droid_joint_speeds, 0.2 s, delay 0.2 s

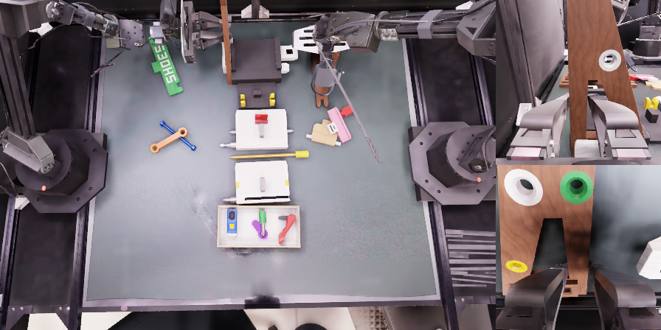R joints -38 22 20 -31 37 -106, 338 -162 14, 38 1 -92, -1 100 1, 20. L joints 61 37 26 -118 73 155, 330 71 92, 4 -100 0, -100 -4 0, 20. Camera -160 30 802, 21 0 -98, -2 -100 0

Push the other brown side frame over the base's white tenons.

[0.00, 0.00, 0.00, 0.00, 0.00, -0.01, 1.00, 0.00, 0.00, 0.00, 0.00, 0.00, 0.00, 1.00]
